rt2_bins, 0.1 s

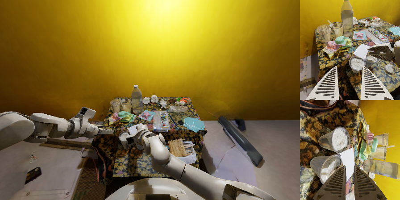R 612 109 41, 77 28 -57, 54 19 82, 23. L 534 282 134, 63 -31 -71, -44 -90 0, 71. Base. Camera 37 24 656, 84 0 -54, 0 -100 -1

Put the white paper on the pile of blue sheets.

0 128 127 126 127 128 127 205 128 128 128 128 128 128 101 128 128 128
